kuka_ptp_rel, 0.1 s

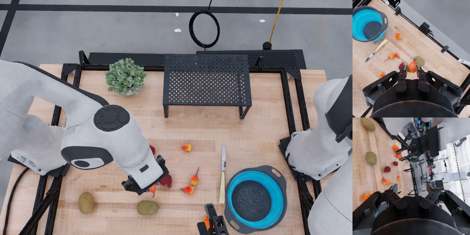R joints 16 17 22 -116 -50 76 28, -233 -69 269, 89 26 -38, 43 -15 89, 85. L joints 6 -18 -9 -163 -31 156 13, -141 82 189, -23 -17 -96, -63 78 2, 27. Camera -284 -5 1027, 39 2 -92, 2 -100 -1

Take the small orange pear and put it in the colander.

R: PTP_REL {A1 0.21, A2 0.44, A3 -0.02, A4 -0.39, A5 -1.35, A6 -0.18, A7 -1.15}
L: PTP_REL {A1 -1.42, A2 0.30, A3 2.48, A4 1.25, A5 -3.86, A6 -0.05, A7 5.40}
L: GRIP(0.0)
